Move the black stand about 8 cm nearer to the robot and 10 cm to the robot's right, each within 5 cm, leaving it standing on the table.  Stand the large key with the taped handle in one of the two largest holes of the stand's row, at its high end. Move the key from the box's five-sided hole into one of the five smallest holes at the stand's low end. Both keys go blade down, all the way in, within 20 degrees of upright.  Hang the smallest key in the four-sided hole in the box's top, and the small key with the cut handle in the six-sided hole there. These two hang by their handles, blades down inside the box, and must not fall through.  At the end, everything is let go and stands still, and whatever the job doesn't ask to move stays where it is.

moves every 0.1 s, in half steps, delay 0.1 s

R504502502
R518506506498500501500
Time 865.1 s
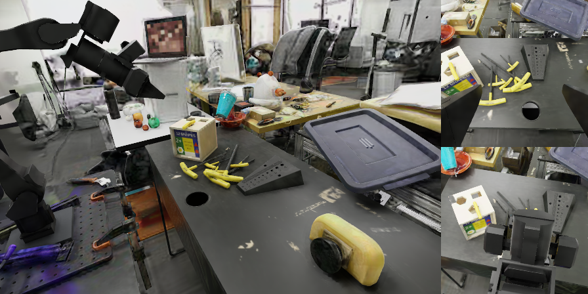C525 R457532410568563537547502412087

R539514512495500504500
R560522517495500507500
R578534520494500508500
R590546523492500509500
R600560522492502509500
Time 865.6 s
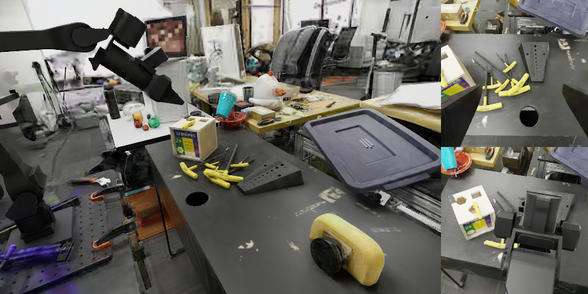C525 R472540414564569534546500411087

R608576518492502512500
R610588514492500512500
R608602510492500512500
R605614505492500512500
R595622500495500512500
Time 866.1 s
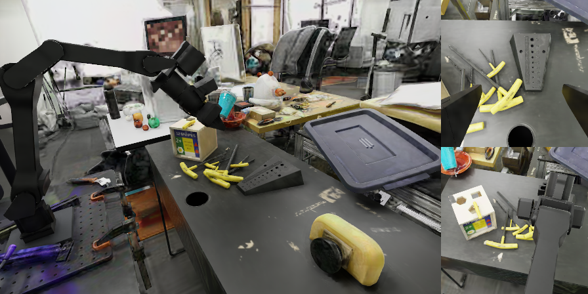C525 R498566417556578527545499411087

R584622494495500512500
R572616491495500510500
R556604492497500508500
R543590489498500507500
R531568490498500507500
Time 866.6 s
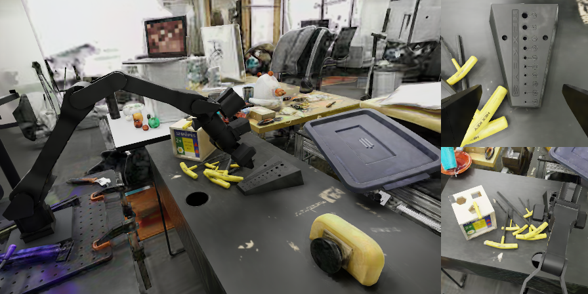C525 R514595414547585524545500411087

R516540494
R507512499
hold
hold
hold
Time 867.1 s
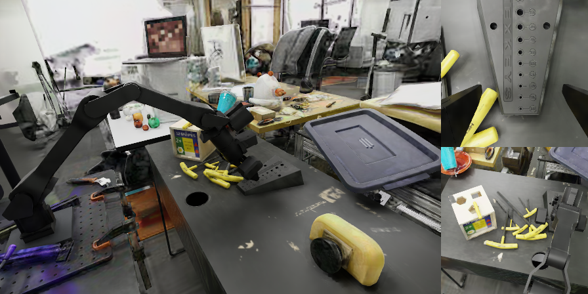C525 R516600413546585524545500411087

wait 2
R518516508
R542554522
R546566526
R524544513
R507510502
hold
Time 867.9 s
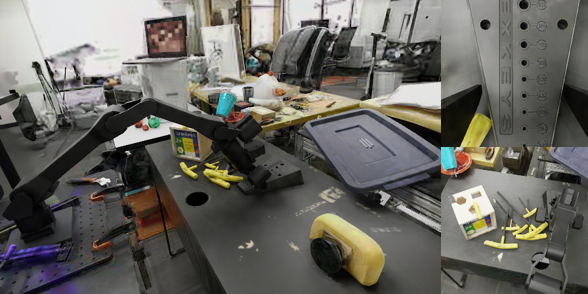C525 R522610417546585524546500411087

hold
hold
hold
R500500500500500500473
R501498502500500500473
R500500500500500500481
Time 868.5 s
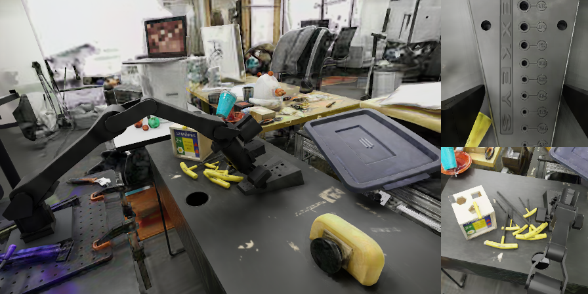C525 R522611417546586524546500411079

R502498499500500500482
R500502500500500500482
R500500500500500500482
R501500489
R502500477
R504500471
R504500471
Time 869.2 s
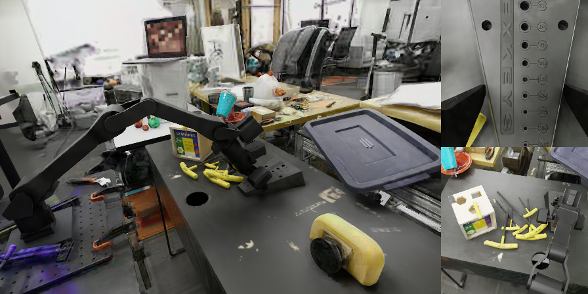C525 R523610414546586524545500411079

R504500473
R502500472
R499500472
R498500473
R495502473
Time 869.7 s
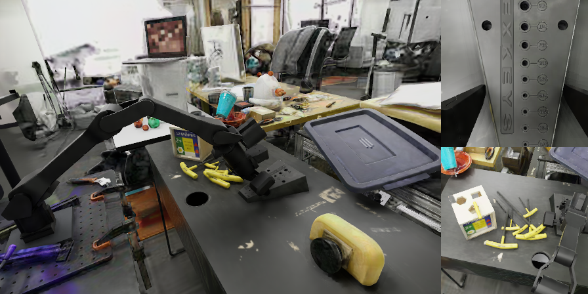C525 R523610407546586524545501411078

R495500473
R492500472
R492502472
R492502472497498500490
R492500472
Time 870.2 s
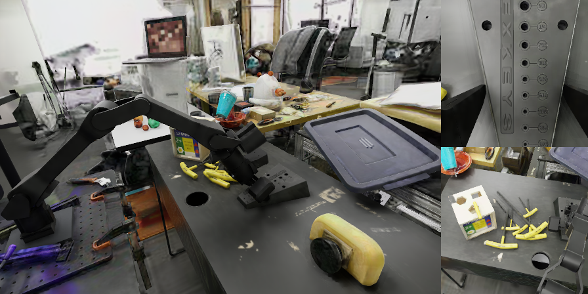C525 R521610400546586524546501411078

R491500474
R491502474
R494500484
R495500485
R493500482
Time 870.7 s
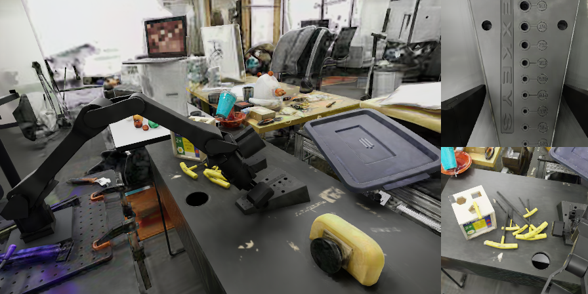C525 R519610395546586524546500411078

R494502484
R496500483
R495498485
R494502487
R497500487
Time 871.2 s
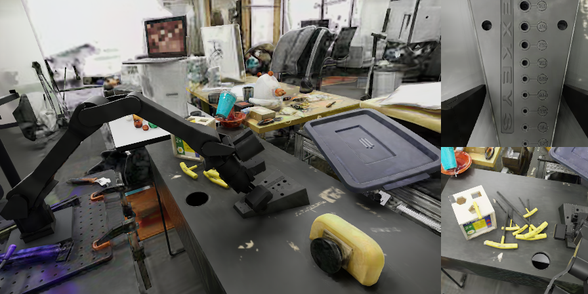C525 R518610391546586524546500411078

R495500488
R497500490
R497500490
R496500493
R496500493
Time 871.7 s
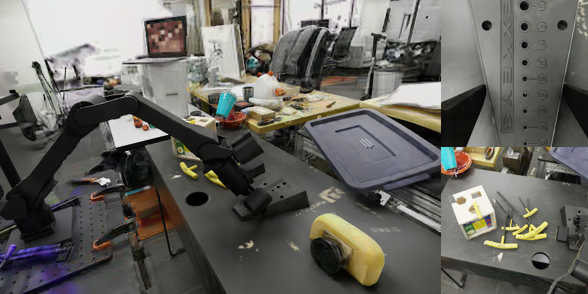C525 R517610389546586524546500411078

R496500493
R497500490
R498498491
R498498491
R498500491
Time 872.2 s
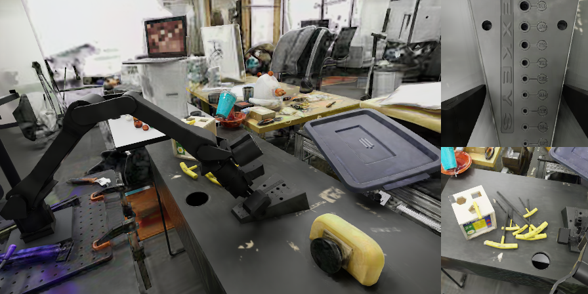C525 R516610387546586524546500411078

R498498491
R497502490
R498500494
hold
hold
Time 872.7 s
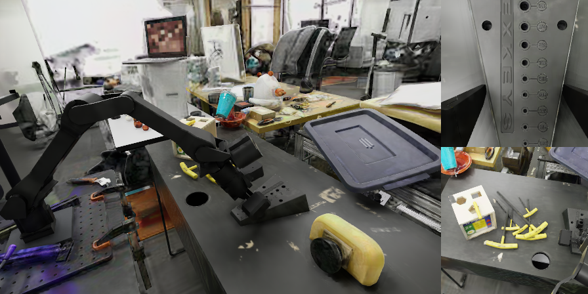C525 R515610385546586524546500411077

hold
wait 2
R500498500500502500514
R499494498500502500508
R495486497500500500508
R492478497
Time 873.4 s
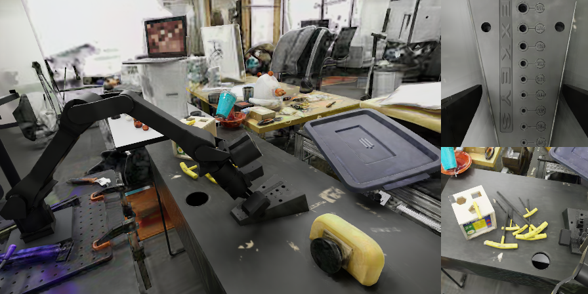C525 R515608385546585524546500411086

R493472495
R493470498
R494472500500502500483
R497470500499502498483
R491476502497500497493
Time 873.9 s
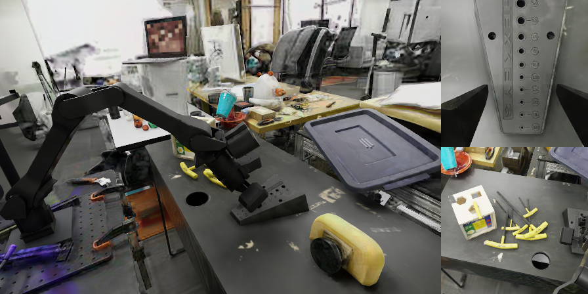C525 R514602384546585524545500411064

R487476506496500495500
R488488505
R496496501
hold
hold
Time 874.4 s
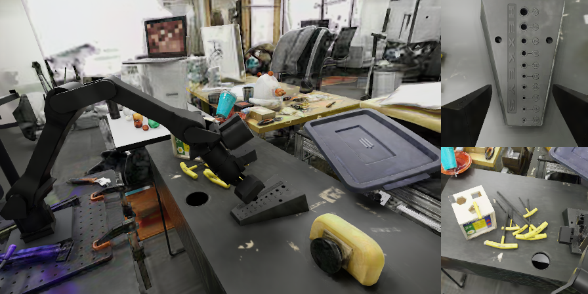C525 R512599385548585522546497411065

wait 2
R496500514499498498500
R483502548500496497500
R466502592500496494500
R443504633502494490500
R418504654504492489500
R394504659507490486500
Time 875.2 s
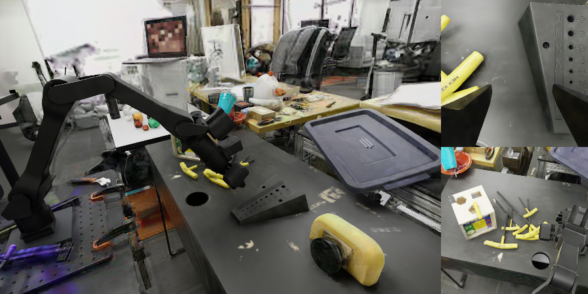C525 R501599409552582525549495413065

R375502652510490487500
R366500636512490487500
R368498610514490488500
R380500581513492491500
R402500555512494492500
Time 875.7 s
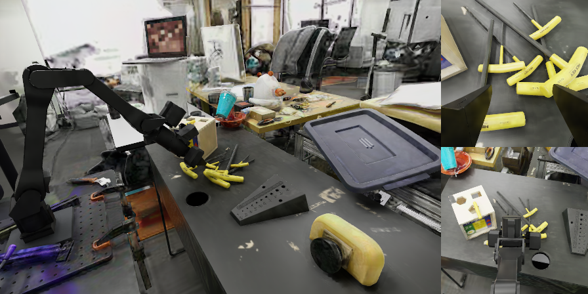C525 R469599440558573537557497418065

R441500529507496496500
R478498511
hold
hold
hold
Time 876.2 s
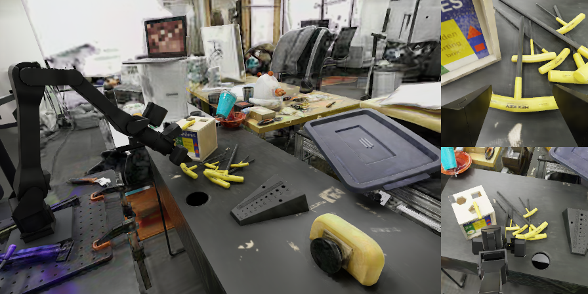C525 R462599444559570540558499418065

hold
R507508505500500500494
R513514510500500500494
R519518513500500500490
R519520513500500500495
R517518514502500499490
R519520513
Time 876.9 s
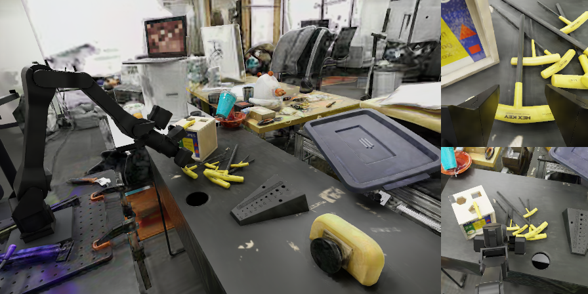C525 R466603446559570540557499418048

R519518513499500498489
R517518514500500500495
R511510509
R512510508500500500496
R513514510500500500492
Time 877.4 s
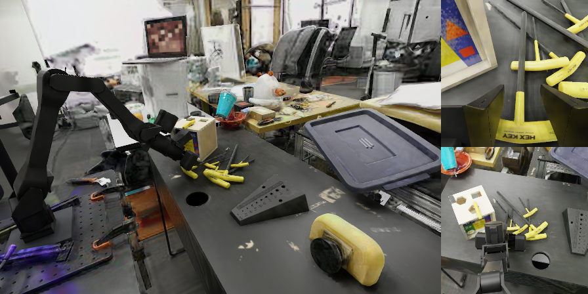C525 R469607449559570540557499418029

R511512509
R509508508
R512510508
R512512508
R510508505
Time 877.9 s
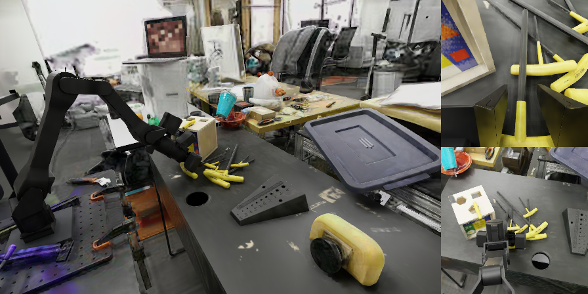C525 R472611451559570540557499418031

R505506503
R505506503
R505506503
R504502505
R501500502499498498469
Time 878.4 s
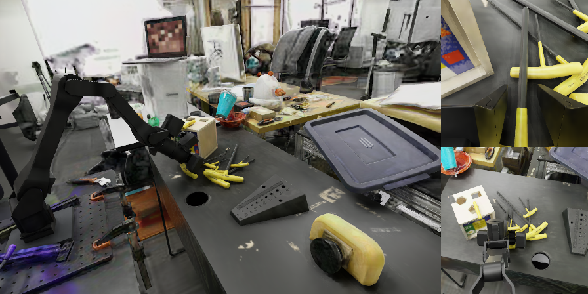C525 R473612452559570540557499418031

R500500500499498498469
R500500500500500500485
R500500500500500500494
R501500502500500500494
R500500500500500500494
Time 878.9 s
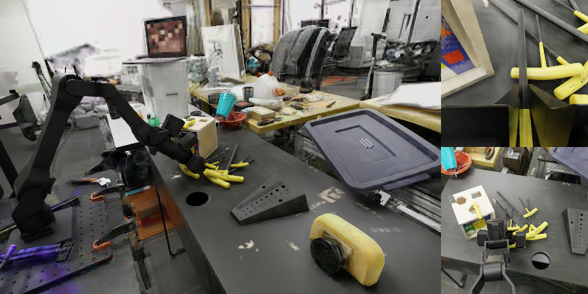C525 R473612452559570540558498418007

R499488498
R495478497
R497470497
R496470498
R497480500
R500490500
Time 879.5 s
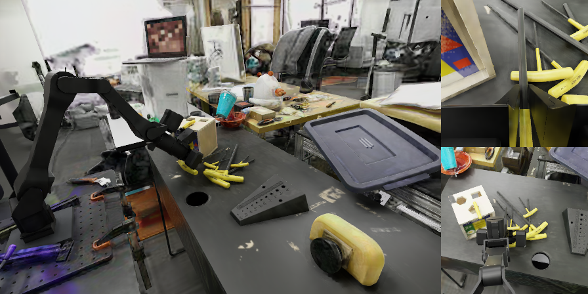C525 R473607451559570540558498418007

R500498500
hold
R500486500
R500476500503498500494
R500468500
R500470500504498502494
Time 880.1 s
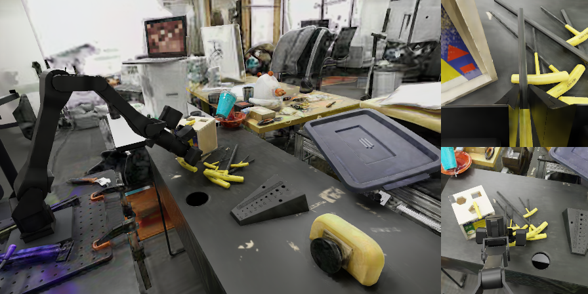C525 R472603451558570542559500419007

R501470502506498500494
R500470500504498502494
R500470500505498503494
R500470500505500503494
R498470501515508508494
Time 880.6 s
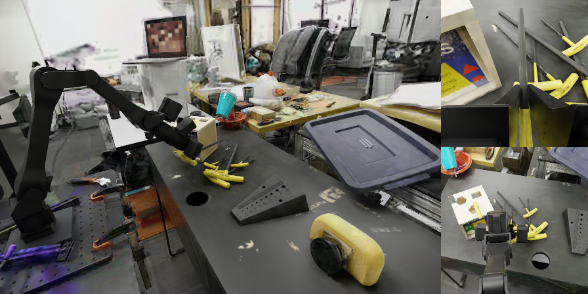C525 R473596451556570545559504420007

R500470500520518514494
R500470500524522519494
R500470500527522519494
R500472497528524521494
R500470500527524522494
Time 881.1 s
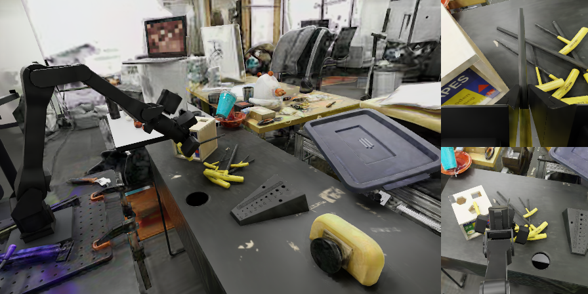C525 R473588451555568548541528413007

R498470501527522522494
R500470500525522520494
R500470500525524520494
R500468500527524522494
R500468500527522522494
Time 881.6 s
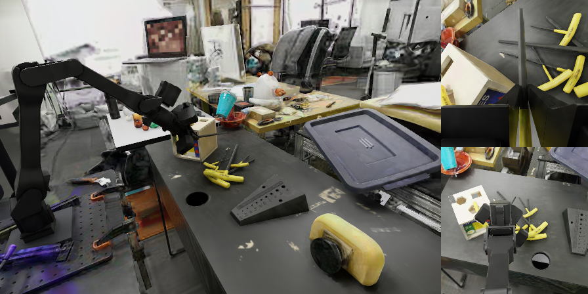C525 R473580452553567552512554417007

R500472500525522523494
R500482500538542538494
R500494500554560554494
R500498500563572562494
R500500500562570563494
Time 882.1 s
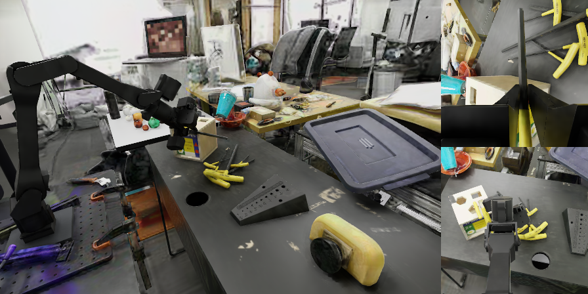C525 R473578452552567553460574446007

R500500500560570562494
R500498500560570562494
R502502499562572563494
R500500500562570563494
R500498500537542537494
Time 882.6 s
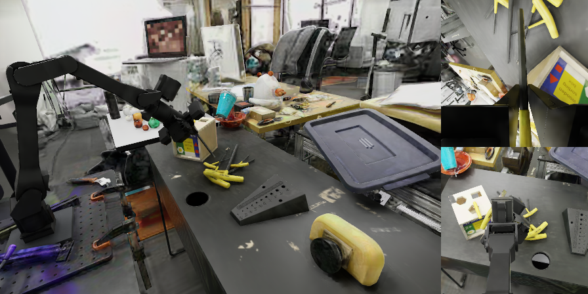C525 R473577451552566554415548523007

R500498500512514511494
hold
hold
hold
R518498490503508503494
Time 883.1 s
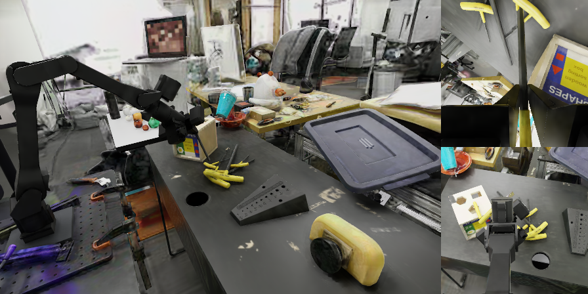C525 R473577451552566553415542531007

R565492465511526509494
R625484425521548516494
R667478378531566521494
R683480339535576523494
R675484314539580522494
